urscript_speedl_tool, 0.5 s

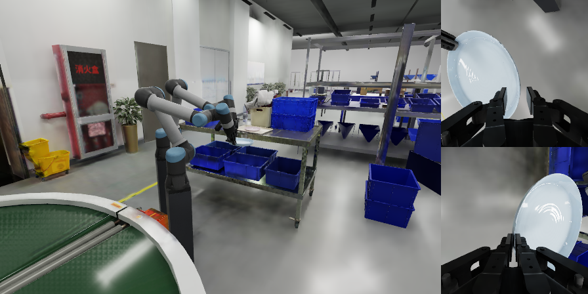R 92 420 1495, 29 85 44, 47 -53 71, 4. L 109 405 1676, 17 87 -46, -32 49 81, 28. Camera 659, 0 29 96, 100 0 0

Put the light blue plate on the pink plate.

speedl(in_tool([0.000, 0.000, 0.000, 0.00, 0.00, 0.00]), a=5) # right
rq_move(255) # right
speedl(in_tool([0.000, -0.001, 0.011, 0.01, 0.00, -0.01]), a=5) # left
rq_move(255) # left
